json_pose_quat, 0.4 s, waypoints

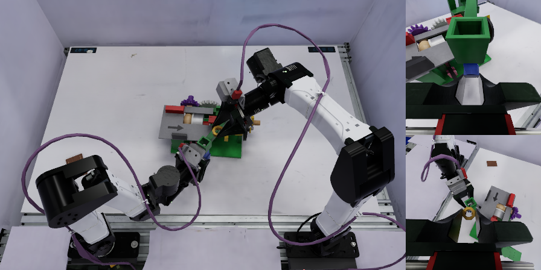R 254 -18 244, -32 88 -36, 94 34 1, 30. L 243 22 91, 79 -59 -19, -60 -80 -2, 30. Camera -155 3 955, 48 2 -88, 0 -100 -2
{"right": {"position": [0.254, -0.018, 0.244], "rotation": [0.461, -0.471, -0.677, -0.327], "gripper": 0.030}, "left": {"position": [0.243, 0.022, 0.091], "rotation": [0.194, 0.731, -0.252, 0.604], "gripper": 0.030}}

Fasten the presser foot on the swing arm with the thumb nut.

{"right": {"position": [0.255, -0.018, 0.244], "rotation": [0.459, -0.471, -0.679, -0.327], "gripper": 0.000}, "left": {"position": [0.241, 0.020, 0.097], "rotation": [0.203, 0.732, -0.249, 0.600], "gripper": 0.000}}
